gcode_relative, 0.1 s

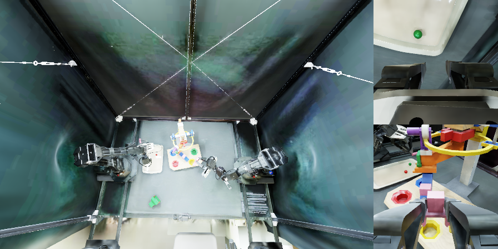R 41 -82 157, 55 78 -30, 82 -57 2, 19. L 168 320 57, 38 12 -91, -31 95 0, 28. Camera -218 19 1240, 44 -2 -90, 1 -100 2

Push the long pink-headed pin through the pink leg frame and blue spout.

T1 G91 G1 X0.0 Y0.0 Z0.0 A0.0 B0.0 C0.0 S0.0
T2 G91 G1 X5.4 Y7.4 Z-2.2 A0.0 B0.0 C0.0 S33.8
